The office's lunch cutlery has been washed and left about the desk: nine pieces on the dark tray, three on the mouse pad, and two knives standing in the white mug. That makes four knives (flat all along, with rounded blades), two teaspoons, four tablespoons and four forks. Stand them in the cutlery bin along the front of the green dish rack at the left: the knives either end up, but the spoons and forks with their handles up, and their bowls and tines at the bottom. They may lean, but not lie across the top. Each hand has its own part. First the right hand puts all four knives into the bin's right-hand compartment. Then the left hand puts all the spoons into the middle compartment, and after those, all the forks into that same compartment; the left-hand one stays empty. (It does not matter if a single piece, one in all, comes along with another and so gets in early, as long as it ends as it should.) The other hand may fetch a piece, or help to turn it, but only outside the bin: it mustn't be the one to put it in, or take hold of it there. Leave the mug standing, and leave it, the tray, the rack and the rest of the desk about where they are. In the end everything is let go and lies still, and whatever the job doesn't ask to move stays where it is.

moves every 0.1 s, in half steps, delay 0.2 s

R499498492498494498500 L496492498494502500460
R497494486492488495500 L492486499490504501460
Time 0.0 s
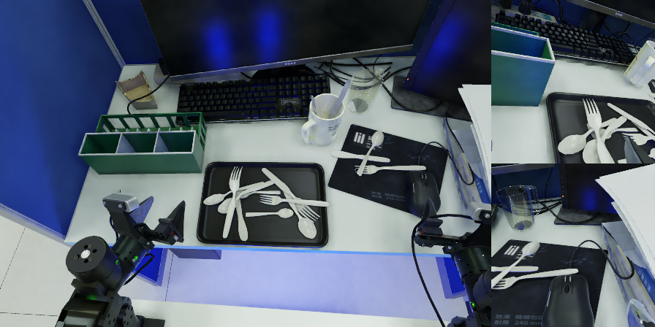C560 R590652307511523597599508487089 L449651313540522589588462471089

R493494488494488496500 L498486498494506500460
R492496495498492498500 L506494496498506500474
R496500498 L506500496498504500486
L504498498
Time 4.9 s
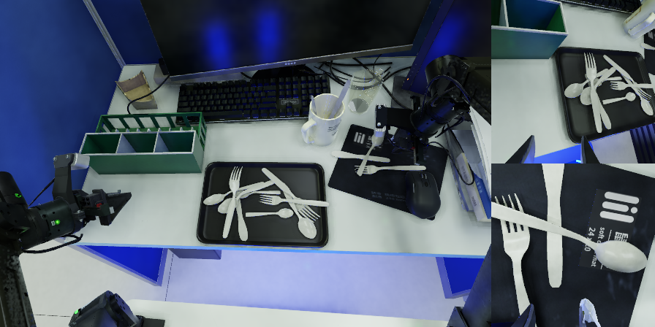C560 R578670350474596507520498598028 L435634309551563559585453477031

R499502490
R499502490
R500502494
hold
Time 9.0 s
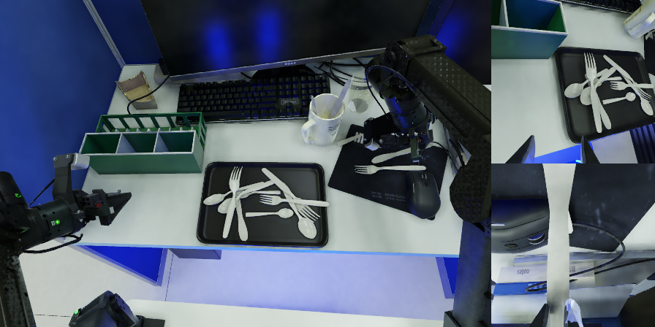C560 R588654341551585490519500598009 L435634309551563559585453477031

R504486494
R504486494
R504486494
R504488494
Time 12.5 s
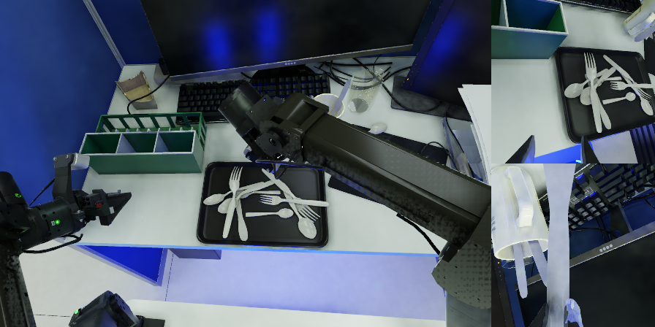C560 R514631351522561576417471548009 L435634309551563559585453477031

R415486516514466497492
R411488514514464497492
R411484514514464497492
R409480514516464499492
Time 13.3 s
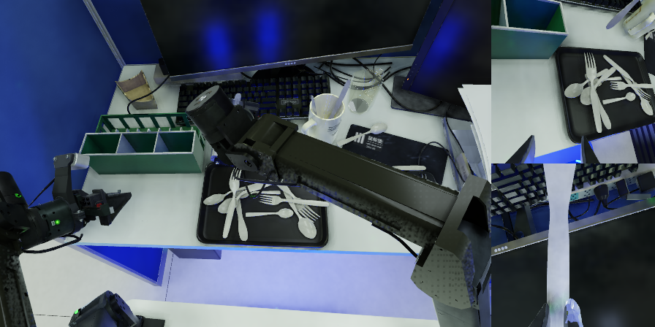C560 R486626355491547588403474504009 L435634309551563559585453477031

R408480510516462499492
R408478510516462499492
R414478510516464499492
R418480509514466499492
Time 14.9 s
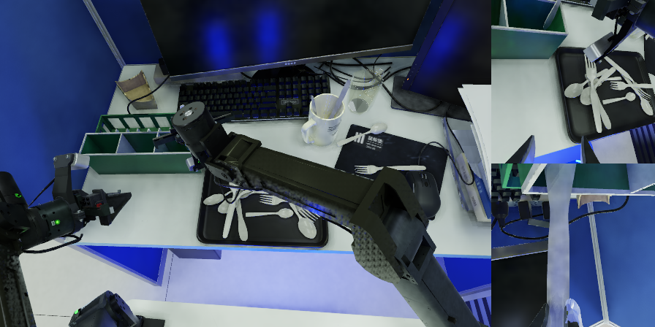C560 R456639360453537580412486455009 L435634309551563559585453477031

R494520502505498508492
R494524502502498506492
R494518500502498506492
R494510500502496506492
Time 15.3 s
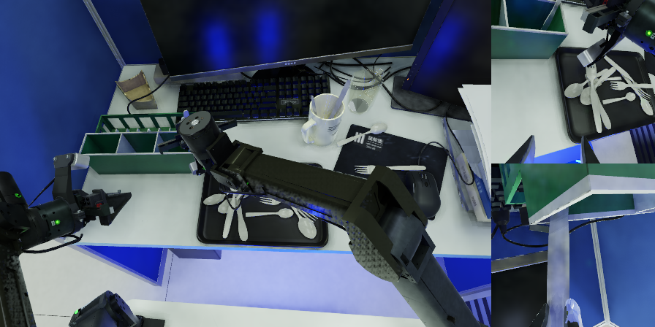C560 R457644360453535581412485455009 L435634309551563559585453477031

R494508502503498508492
R492508503502498506492
R492512501502498506492
R494514500502498506492
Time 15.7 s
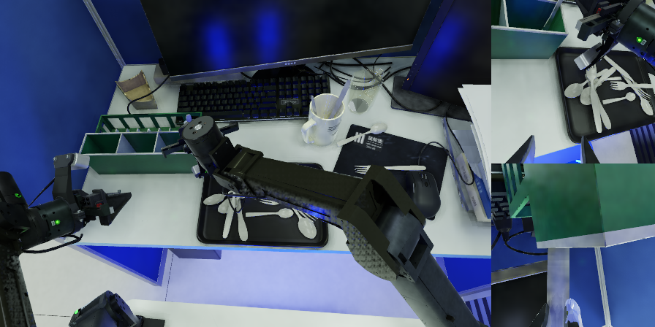C560 R457647360453536581412485455009 L435634309551563559585453477031

R494512500502498506492
R494506500502498506492
R494502500502498506492
R494500502
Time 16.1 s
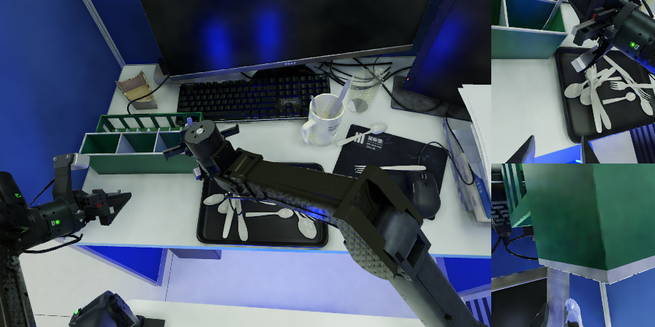C560 R457649360453535581412484455009 L435634309551563559585453477031

R494500502
R494500502
R494500502
R494498500
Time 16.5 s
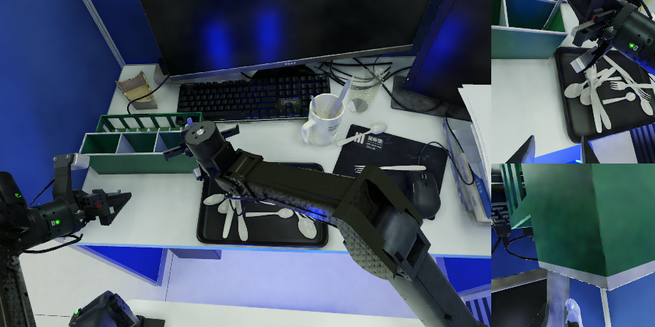C560 R457650360452535581412484455009 L435634309551563559585453477031

R494496498
R496498498
hold
hold
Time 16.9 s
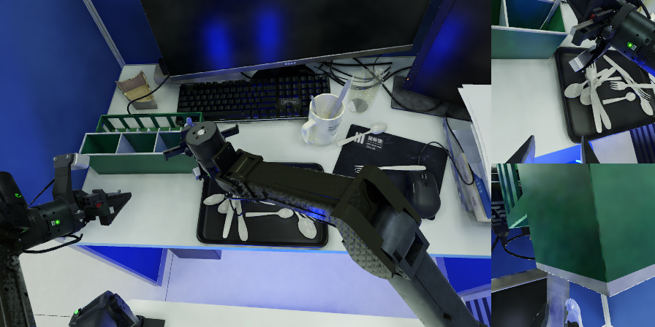C560 R457650360452534581413483454009 L435634309551563559585453477031

hold
hold
R498500498500500500521
R498500500500500500521
R504496494500500500516
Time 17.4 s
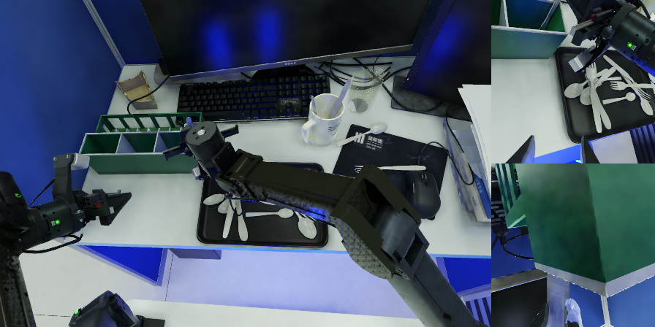C560 R456650360451533581413483454011 L435634309551563559585453477031

R507490487
R514476475
R518454465
R521446460500502504500
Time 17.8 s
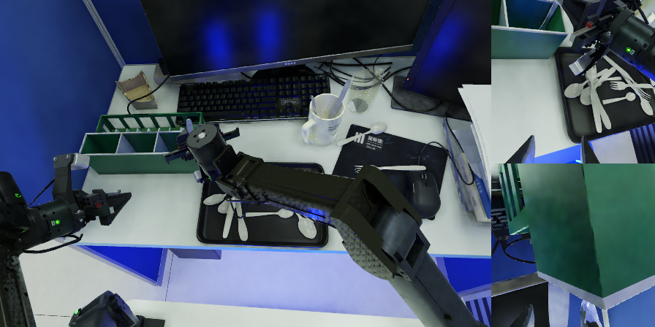C560 R457651358451535580413484454029 L435634309551563559585453477031

R521450460496504506500
R524470468487510515500
R524484476479516521500
R527498482474518526500
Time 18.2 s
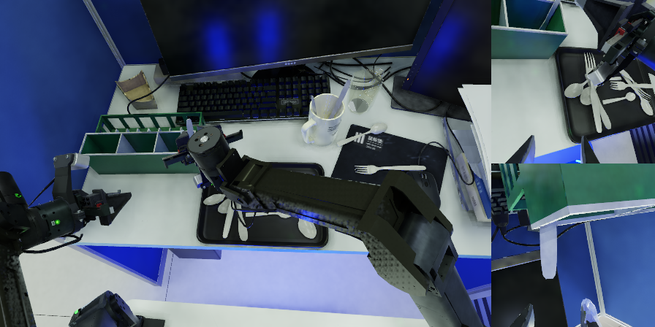C560 R460642351450534580413480454029 L435634309551563559585453477031

R529500482472520528500
R527500480470522530500
R527498480470522530500
R527500480472522530500
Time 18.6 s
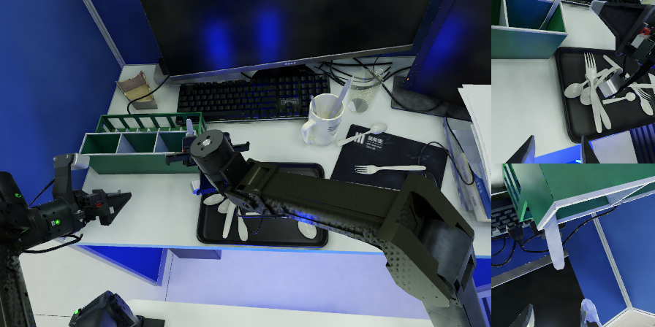C560 R464642347453538579414461468029 L435634309551563559585453477031

R527502480472522530500
R525502480474524530500
R525502478474524530500
R527502478474524530500
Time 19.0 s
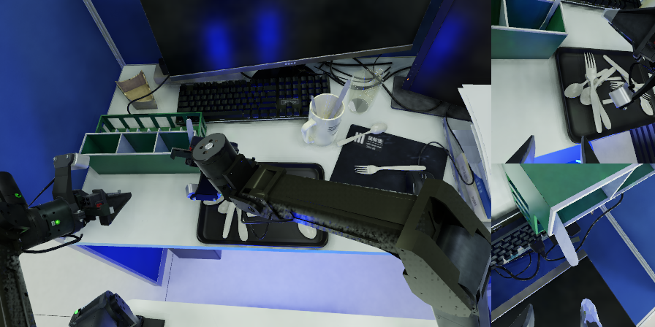C560 R468642343455543578420441487029 L435634309551563559585453477031

R527504480474524530500
R527504480474526528500
R525504478474526528500
R524504476474526530500
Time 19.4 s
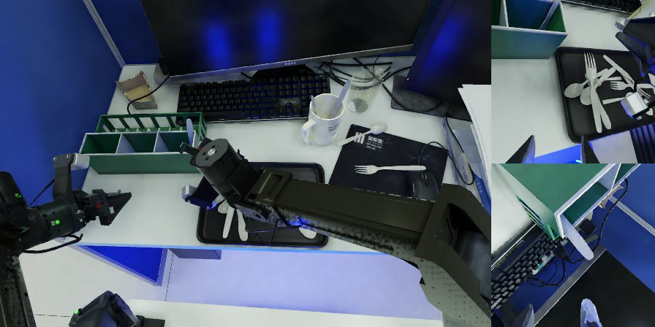C560 R472643340458547577432428507029 L435634309551563559585453477031

R525506478474528530500
R525506478476528528500
R527508478476528528500
R524508476476528528500
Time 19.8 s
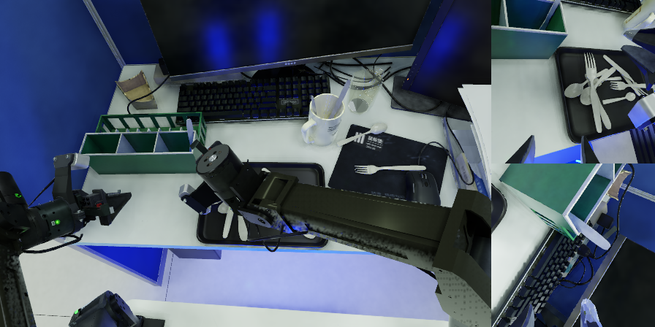C560 R475644335461552576448420529029 L435634309551563559585453477031

R525508478476530530500
R524508476478530528500
R524510476478530528500
R522510476478532528500
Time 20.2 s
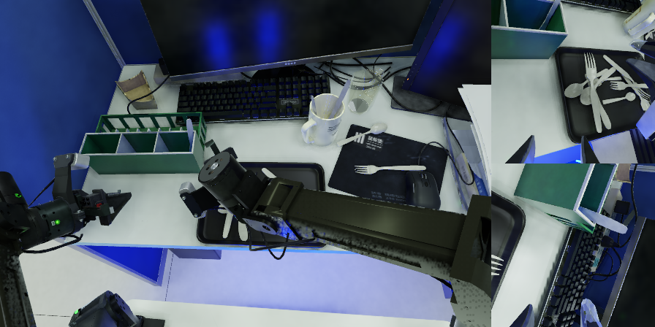C560 R478646331464556574468418547029 L435634309551563559585453477031

R522510476478532528500
R522510476480532527500
R522512476480532527500
R520512477480534527500
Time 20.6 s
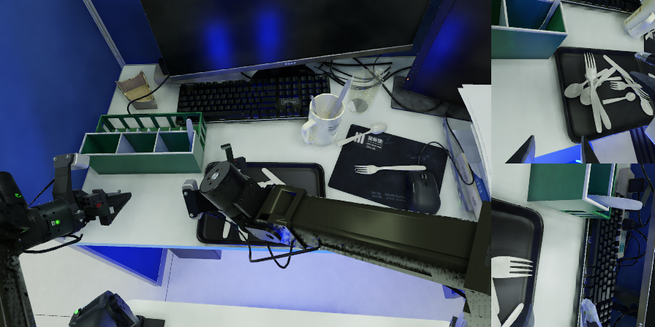C560 R481648326467560573492422561029 L435634309551563559585453477031

R520514477480534527500
R520514477482534527500
R520514477482534525500
R520514477482534525500
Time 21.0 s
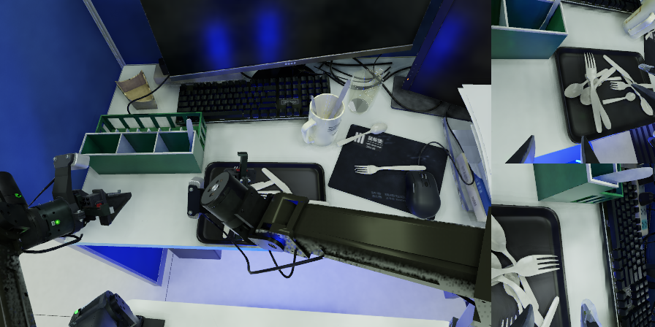C560 R484651321470564571517430570029 L435634309551563559585453477031

R520516477482534525500
R519518477484536525500
R517518477484536525500
R517518477486536525500
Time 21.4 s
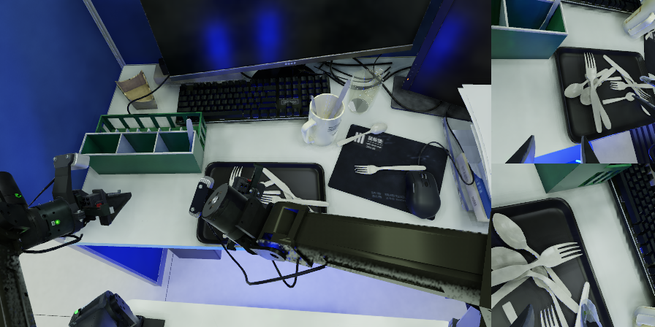C560 R486655317473567569541443571029 L435634309551563559585453477031

R517520477486538525500
R515520479486538525500
R513522479486538525500
R513526481485538523500
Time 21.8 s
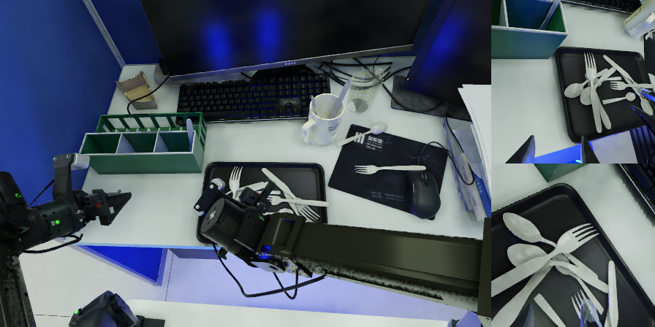C560 R487658312476569568564458565029 L435634309551563559585453477031

R513530481487538523500
R511530483487538521500
R509530483489538521500
R509518491493526513500
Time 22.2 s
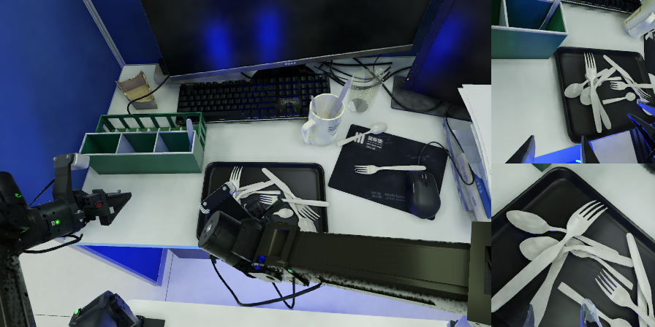C560 R487662307479572566582476552029 L435634309551563559585453477031

R506514496495526512500
R506514498497526512500
R506518496497524510500
R508510497498518506500
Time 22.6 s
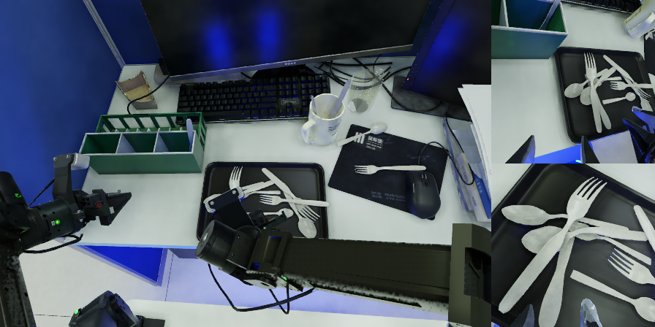C560 R487666305482573565591488539029 L435634309551563559585453477031

R506508500498518504500
R504510502498520506500
R504514502499520508500
R504514502499520508500
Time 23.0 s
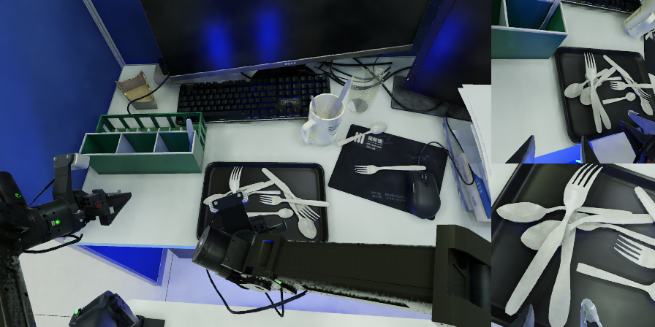C560 R486669304484574565596495529029 L435634309551563559585453477031

R504506504500514504500
R506500504502508500500
R508498503502506496500
R510498503502504496500
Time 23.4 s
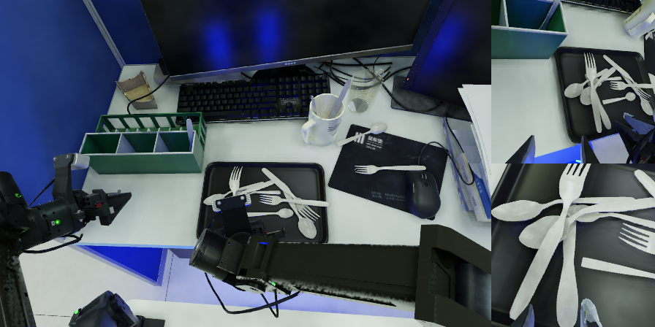C560 R485671304485575565598501521029 L435634309551563559585453477031

R510500503
R510500503
R510500503
R506500502
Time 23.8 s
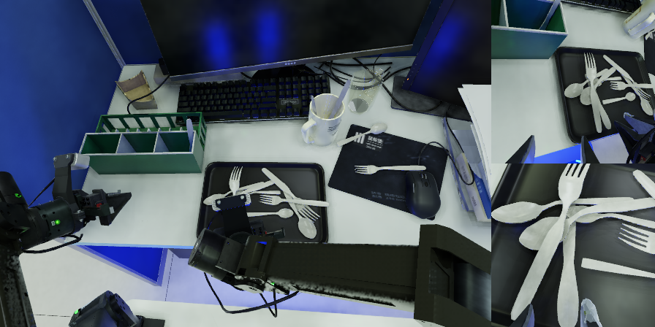C560 R486671304486575565598501520029 L435634309551563559585453477031

R504500502
hold
hold
hold
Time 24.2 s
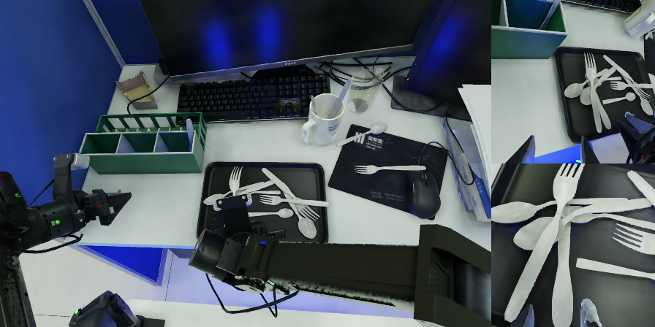C560 R486671304488574566598499519029 L435634309551563559585453477031

R498510506
R499522510
R495538516
R493548520
R489544521
R489538517
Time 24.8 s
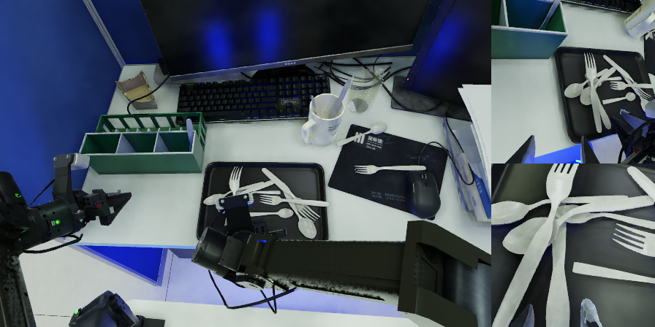C560 R487675306489574566598499518029 L435634309551563559585453477031

R489532509
R490530505
R492518501
R492510499
